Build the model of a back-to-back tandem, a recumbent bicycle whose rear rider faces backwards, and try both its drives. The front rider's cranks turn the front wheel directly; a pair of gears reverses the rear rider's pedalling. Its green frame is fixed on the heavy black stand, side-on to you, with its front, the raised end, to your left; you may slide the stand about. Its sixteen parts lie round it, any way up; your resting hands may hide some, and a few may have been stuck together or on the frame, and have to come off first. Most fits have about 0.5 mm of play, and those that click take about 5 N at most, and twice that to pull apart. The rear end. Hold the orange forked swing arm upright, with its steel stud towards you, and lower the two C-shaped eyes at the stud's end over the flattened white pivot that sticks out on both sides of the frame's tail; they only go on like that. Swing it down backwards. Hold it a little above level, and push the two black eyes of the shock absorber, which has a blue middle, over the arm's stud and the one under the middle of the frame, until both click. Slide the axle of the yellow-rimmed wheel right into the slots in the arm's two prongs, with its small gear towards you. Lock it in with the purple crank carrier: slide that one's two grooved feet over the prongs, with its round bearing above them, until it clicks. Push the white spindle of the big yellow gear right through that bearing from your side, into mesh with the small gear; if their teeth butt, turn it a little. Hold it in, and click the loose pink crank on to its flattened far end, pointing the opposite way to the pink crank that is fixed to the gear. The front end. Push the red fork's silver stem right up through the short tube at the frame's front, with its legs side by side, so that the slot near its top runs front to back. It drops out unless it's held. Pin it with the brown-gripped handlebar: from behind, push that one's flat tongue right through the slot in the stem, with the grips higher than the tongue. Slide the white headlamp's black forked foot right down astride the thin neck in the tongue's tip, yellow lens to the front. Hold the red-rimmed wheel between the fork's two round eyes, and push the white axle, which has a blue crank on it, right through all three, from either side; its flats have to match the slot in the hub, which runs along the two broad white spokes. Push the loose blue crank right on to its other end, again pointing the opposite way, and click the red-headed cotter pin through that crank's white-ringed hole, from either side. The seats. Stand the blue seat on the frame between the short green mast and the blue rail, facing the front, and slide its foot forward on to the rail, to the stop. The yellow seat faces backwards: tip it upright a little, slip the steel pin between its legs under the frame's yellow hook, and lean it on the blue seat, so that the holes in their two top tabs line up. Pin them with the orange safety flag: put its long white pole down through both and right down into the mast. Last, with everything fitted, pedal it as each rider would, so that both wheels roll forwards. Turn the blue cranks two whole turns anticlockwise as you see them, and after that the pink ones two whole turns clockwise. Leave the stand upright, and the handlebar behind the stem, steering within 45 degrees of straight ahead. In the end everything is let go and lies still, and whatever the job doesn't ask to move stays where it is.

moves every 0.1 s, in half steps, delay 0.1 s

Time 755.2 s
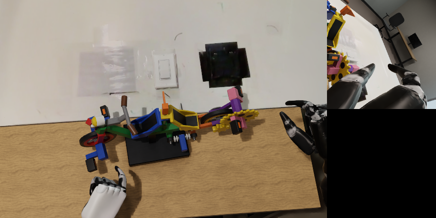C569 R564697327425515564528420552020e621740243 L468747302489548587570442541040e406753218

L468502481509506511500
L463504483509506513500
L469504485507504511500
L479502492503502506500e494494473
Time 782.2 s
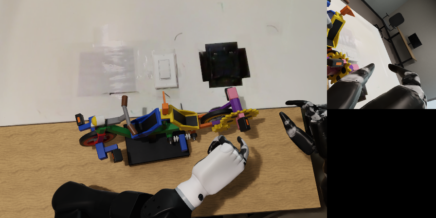C569 R564697327425515564528420552021e621740243 L534712315522555581579442518039e450733281

L438490520484496474500e450532471
L444492517488494477500
L436494520490492479500
L432492516488496475500
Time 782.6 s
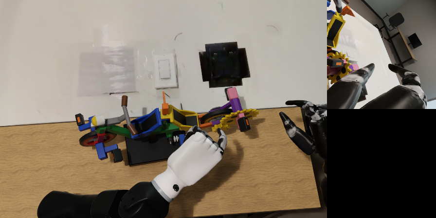C569 R564697327425515564528420552021e621740243 L526711316530557576571433523039e443737277

L434492520490494477500
L430496518490492477500e462534458
L424494513490492475500e462538452
L427496511490492477500
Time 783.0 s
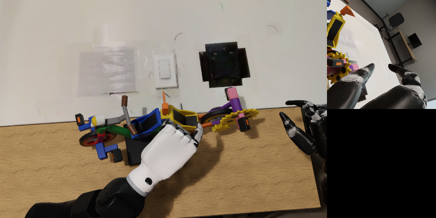C569 R564697327425515564528420552021e621740243 L514708319538557573558424529039e435741272

L425496507492494477500
L421494505492494475500
L419496504492492475500e471532445
L420496501492492475500e477536442
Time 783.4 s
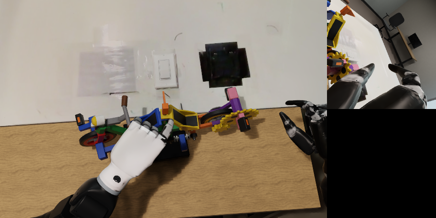C569 R564697327425515564528420552021e621740243 L498705320546553571542416535039e426746262

L420496495490492473500
L422498495492494477500
L420498493492494477500
L416498492490492475500e479524442
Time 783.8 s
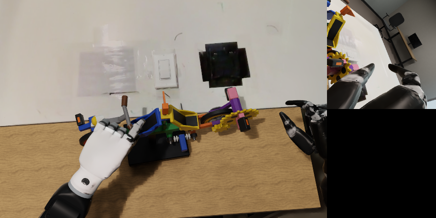C569 R564697327425515564528420552021e621740243 L485704318555548569527412540039e421751252

L425498491492492477500e491526445
L425500491492494475500
L425502489491494471500
L430506495490492477500
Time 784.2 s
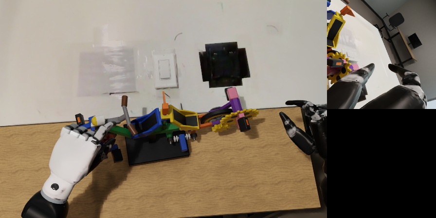C569 R564697327425515564528420552021e621740243 L472702315562540567509411544039e417754243

L432508498490492479500
L424506499490492475500
L432506502490492479500e501514464
L433510504490492479500e507514469
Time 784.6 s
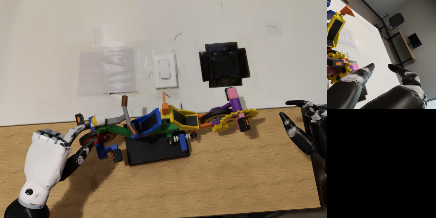C569 R564697327425515564528420552021e621740243 L459702314566534567494413550039e415756235

L440508502492492477500
L443512503492492481500
L458510502493494485500
L464508503495494487500
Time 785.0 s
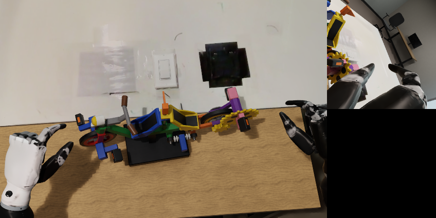C569 R564697327425515564528420552021e621740243 L450702314568529568482417553039e415757231

L468508501497494490500
L470508501497496492500
L476508502497496492500
L480506502497496494500
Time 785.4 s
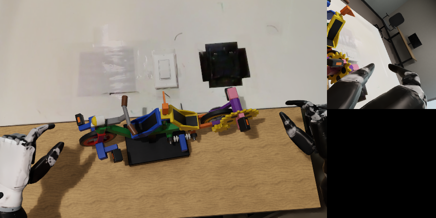C569 R564697327425515564528420552021e621740243 L445703314568526568476419554039e415758229

L480504502497496494500
L480506502497496494500
L480506502497496494500
L486506503
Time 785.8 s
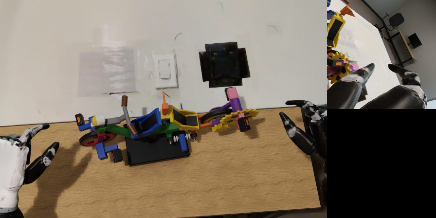C569 R564697327425515564528420552021e621740243 L443703314569524569473421555039e415758228

L490504501e508506499
L494504501
L496504502
L498504502
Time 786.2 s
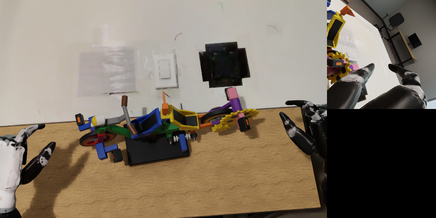C569 R564697327425515564528420552021e621740243 L441703314568523570471421554039e415759227

L498504502
L498504502
hold
hold
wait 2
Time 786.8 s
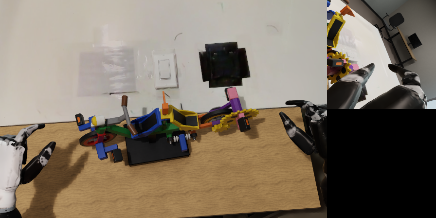C569 R564697327425515564528420552021e621740243 L441703314568523570470422555039e416759227

hold
hold
hold
hold
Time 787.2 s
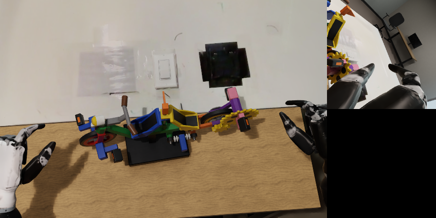C569 R564697327425515564528420552021e621740243 L441703314568523570470422555039e416759227

hold
hold
hold
hold
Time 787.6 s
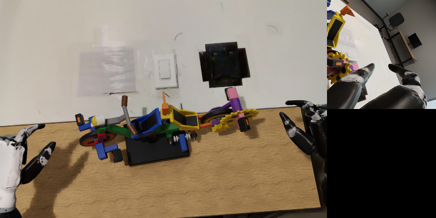C569 R564697327425515564528420552021e621740243 L441703315568523570470422555039e416759227

done
